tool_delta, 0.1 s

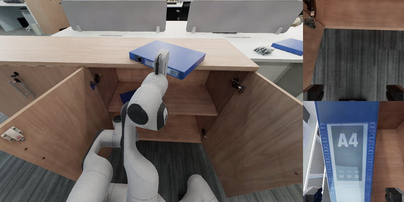R 61 262 461, 36 1 93, -2 100 0, 78. L -192 834 393, 0 100 -2, 100 0 -3, 78. Camera 1168, 0 71 70, 100 0 0

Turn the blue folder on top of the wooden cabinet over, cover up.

R496494505501496497500
